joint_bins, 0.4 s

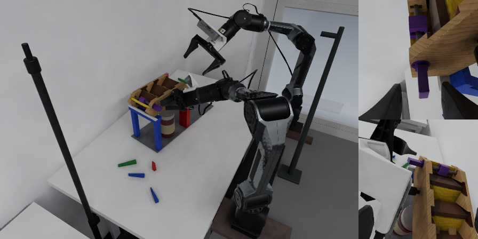R joints 31 92 -98 33 52 -71, 336 21 353, 40 73 -56, 89 -16 43, 88. L joints -48 90 -62 74 60 -48, 381 161 239, 85 33 -40, -13 -60 -79, 33. Camera -27 787 775, 38 -68 -63, -87 -49 0

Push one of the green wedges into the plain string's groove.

128 128 128 128 128 128 255 128 128 127 127 128 129 94
